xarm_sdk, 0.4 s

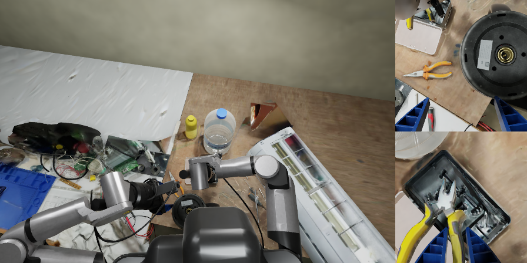R 406 -32 87, 34 -17 -92, -71 -69 -13, 20. L 245 138 271, 17 -41 -89, -95 -32 -3, 69. Camera 50 13 1150, 49 -1 -87, -3 -100 -1
right.set_servo_cartesian([406.0, -32.4, 86.7, -171.8, -21.1, -49.0])
right.set_gripper_position(162)
left.set_servo_cartesian([244.7, 137.9, 270.7, -178.2, -26.5, -72.0])
left.set_gripper_position(575)

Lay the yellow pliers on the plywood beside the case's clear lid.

right.set_servo_cartesian([442.2, 4.8, 81.2, -168.8, -21.5, -33.2])
right.set_gripper_position(0)
left.set_servo_cartesian([245.1, 155.8, 271.1, -179.3, -29.1, -72.1])
left.set_gripper_position(584)
